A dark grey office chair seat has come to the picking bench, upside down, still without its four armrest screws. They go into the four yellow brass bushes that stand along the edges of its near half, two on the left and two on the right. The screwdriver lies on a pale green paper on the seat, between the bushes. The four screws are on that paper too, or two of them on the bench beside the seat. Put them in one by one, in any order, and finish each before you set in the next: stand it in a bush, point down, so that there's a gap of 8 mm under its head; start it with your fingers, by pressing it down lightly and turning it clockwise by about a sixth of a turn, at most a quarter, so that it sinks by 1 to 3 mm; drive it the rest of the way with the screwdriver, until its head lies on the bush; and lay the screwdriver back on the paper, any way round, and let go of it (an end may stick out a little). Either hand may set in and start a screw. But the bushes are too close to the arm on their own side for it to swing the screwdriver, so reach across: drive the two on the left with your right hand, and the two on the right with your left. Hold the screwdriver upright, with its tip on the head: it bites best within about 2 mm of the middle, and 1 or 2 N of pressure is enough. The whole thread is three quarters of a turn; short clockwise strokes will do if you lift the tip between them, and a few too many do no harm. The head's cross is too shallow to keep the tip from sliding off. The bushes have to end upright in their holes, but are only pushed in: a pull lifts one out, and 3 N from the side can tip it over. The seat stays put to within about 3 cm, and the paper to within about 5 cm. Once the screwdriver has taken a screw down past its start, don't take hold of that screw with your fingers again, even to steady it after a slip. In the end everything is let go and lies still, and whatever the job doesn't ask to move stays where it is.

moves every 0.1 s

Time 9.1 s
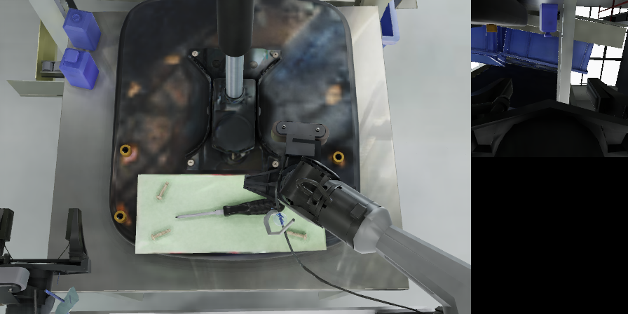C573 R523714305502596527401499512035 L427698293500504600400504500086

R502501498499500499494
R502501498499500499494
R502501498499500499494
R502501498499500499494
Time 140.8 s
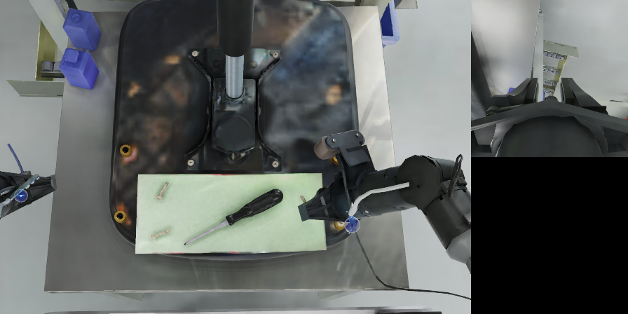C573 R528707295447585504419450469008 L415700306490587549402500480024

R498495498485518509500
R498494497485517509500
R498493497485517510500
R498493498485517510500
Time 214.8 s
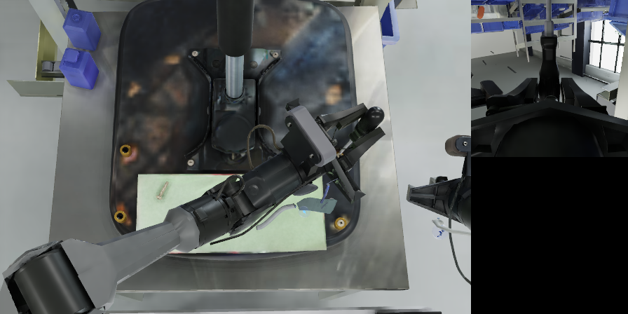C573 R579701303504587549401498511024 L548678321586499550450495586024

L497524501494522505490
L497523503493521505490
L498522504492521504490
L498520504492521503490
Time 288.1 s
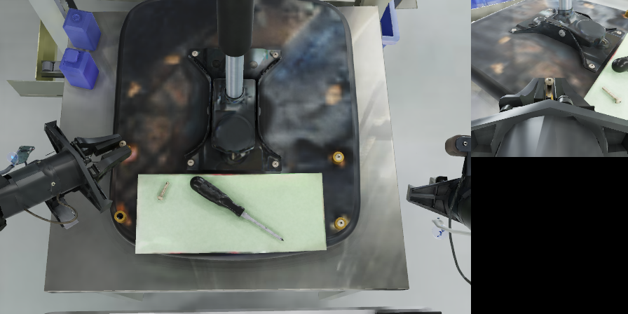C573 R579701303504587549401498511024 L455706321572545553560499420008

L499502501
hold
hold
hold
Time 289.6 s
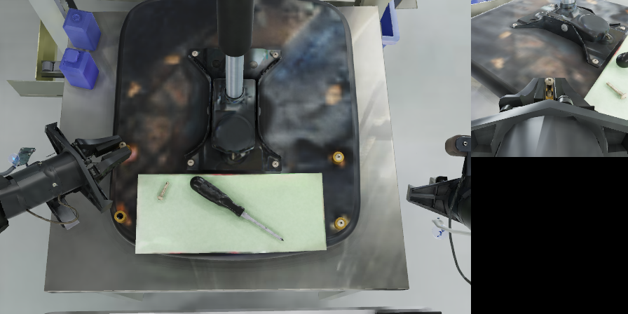C573 R579701303504587549401498511024 L454708321572545553560499420008

hold
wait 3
L500501500
L500502500
L500503500
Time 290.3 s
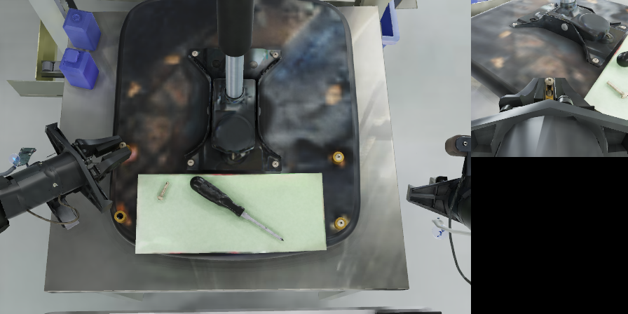C573 R579701303504587549401498511024 L454709321572545553560499420008

L500503500
L500503500
L500503500
L500502500501500500516
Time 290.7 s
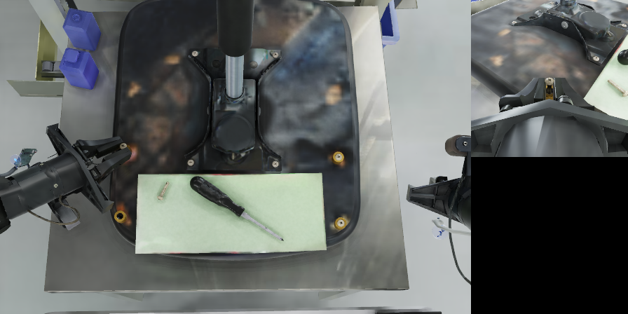C573 R579701303504587549401498511024 L454710321572545553560499420010

L500501500501500500516
L500500500500500500510
hold
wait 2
L500487501500499499500
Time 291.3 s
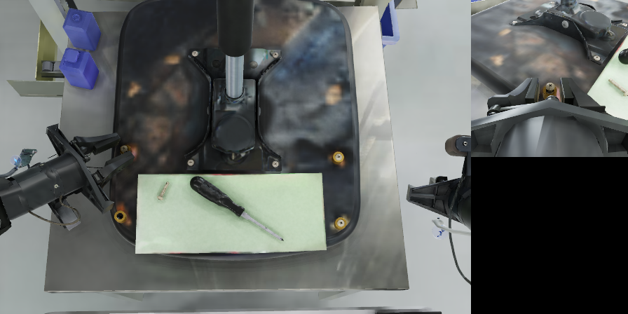C573 R579701303504587549401498511024 L454710322571545554561499420023

L499476502500498499500
L499468503503502504500
L499466502506506510500
L500474501508510514500
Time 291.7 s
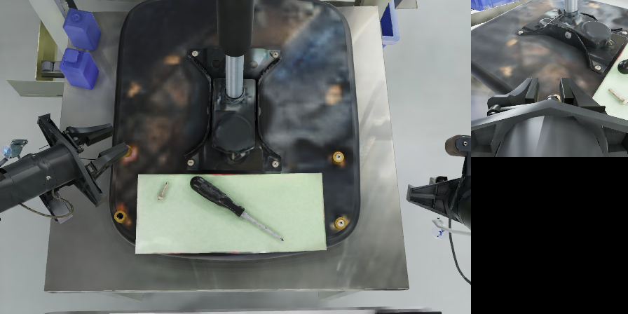C573 R579701303504587549401498511024 L453703323570546554561502420023

L502482499509512516500
L504488498509514517500
L504490498509514518500
L503491499510514518500
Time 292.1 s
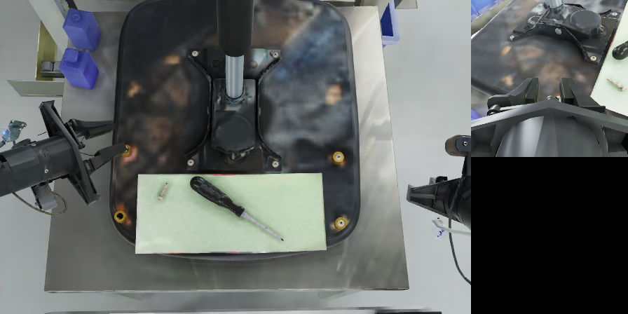C573 R579701303504587549401498511024 L453700323569555547546517413023

L502492499510514518500
L501493500510514518500
L501494501510514519500
L500495502511514519500
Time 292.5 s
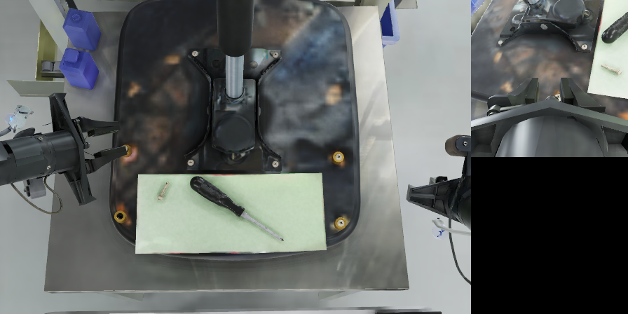C573 R579701303504587549401498511024 L454699321566564540527529408023

L499496503511515519500
L499497505511515519500
L498498506511515519500
L498500507511514519500
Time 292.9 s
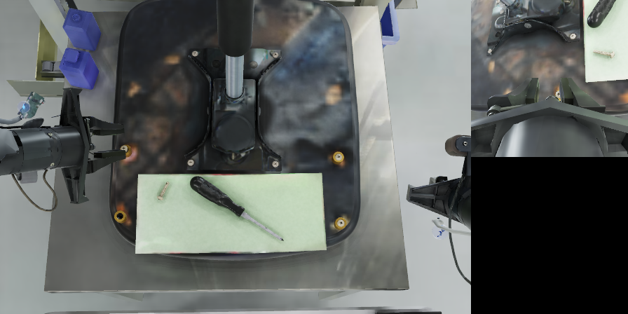C573 R579701303504587549401498511024 L455698320559574532501539408023

L497500507512514519500
L497500508512515519500
L497500509512515519500
L496499510513515519500
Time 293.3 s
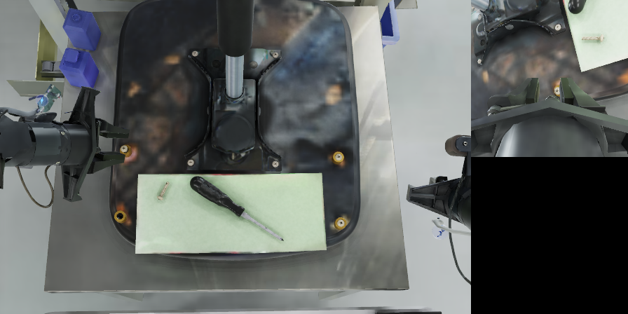C573 R579701303504587549401498511024 L456699319551582526477542412023

L496499511513515519500
L496499512513516519500
L496499513514516519500
L495498513514516519500
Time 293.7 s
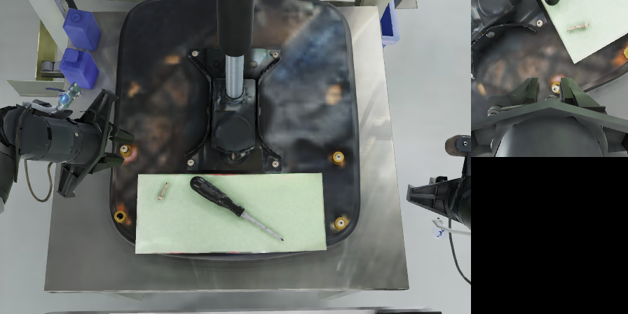C573 R579701303504587549401498511024 L456701318542588522456541420023

L495497514515516519500
L495497514515517519500
L495497515515517519500
L495496516515518519500
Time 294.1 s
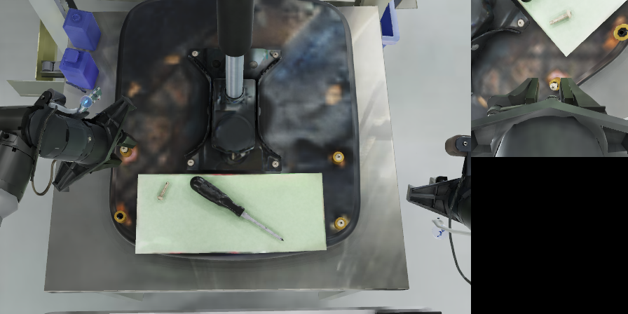C573 R579701303504587549401498511024 L456702318529594520433535434023

L495496517515518519500
L495495517515518519500
L496495517515519518500
L496494518515519518500
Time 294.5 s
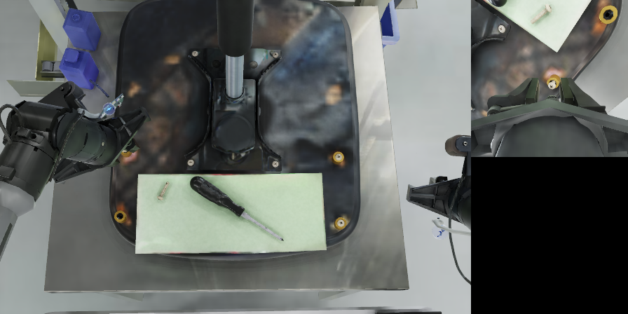C573 R579701303504587549401498511024 L455704317517597519417525450023

L496494519515520518500
L496493519515520518500
L496492519515521518500
L496494519512517516500
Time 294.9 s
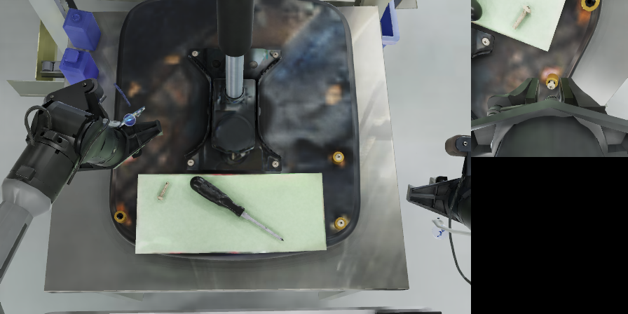C573 R579701303504587549401498511024 L455705317506598520406512468023

L496496519509514514500
L495497518507511512500
L496495518508509508500
L496492518509507505500
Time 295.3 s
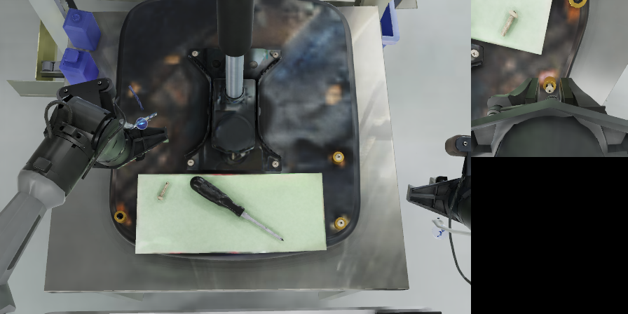C573 R579701303504587549401498511024 L455707317499599517403503476023

L497490518510505504500
L497489518511504503500
L497489518511504503500
L497489519511504503500
